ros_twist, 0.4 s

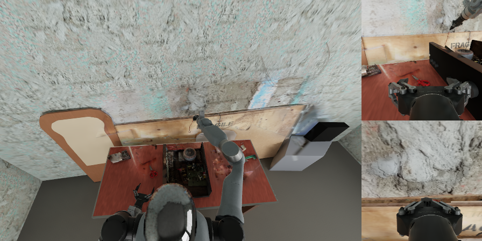R 891 -128 216, 82 15 -55, 18 -98 0, 0. L 289 214 124, 94 -15 -31, -16 -99 1, 102. Camera -71 -22 1244, 66 2 -75, 5 -100 1

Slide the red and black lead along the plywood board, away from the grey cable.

right_twist: {linear: {x: -0.056, y: 0.017, z: -0.003}, angular: {x: 0.02, y: -0.14, z: -0.01}}
right_gripper: {position: 0.019}
left_twist: {linear: {x: 0.000, y: 0.000, z: 0.000}, angular: {x: 0.00, y: 0.00, z: 0.00}}
left_gripper: {position: 0.102}
